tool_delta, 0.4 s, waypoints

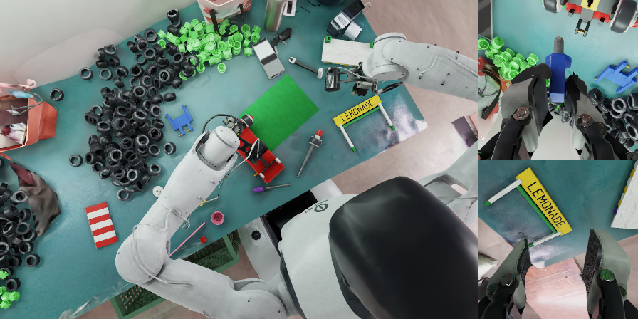R 377 1006 289, 0 100 0, 3 0 100, 50. L -23 1017 147, 14 93 34, -61 35 -71, 12. Camera 1265, 0 100 4, 100 0 0

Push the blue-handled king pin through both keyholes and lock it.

R500500500500500500499 L512531620465467525488
